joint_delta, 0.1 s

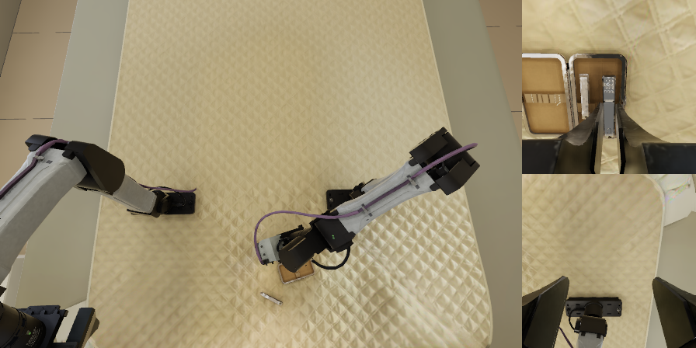R joints -11 85 110 -87 -4 -11, 273 -356 320, 47 -2 -88, 1 -100 2, 87. L joints -57 77 36 -21 8 15, 134 80 39, 14 -46 -88, -96 -29 0, 12. Camera 131 -2 852, -26 0 -97, 2 100 0

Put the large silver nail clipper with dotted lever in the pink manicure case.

L501505499497501502488
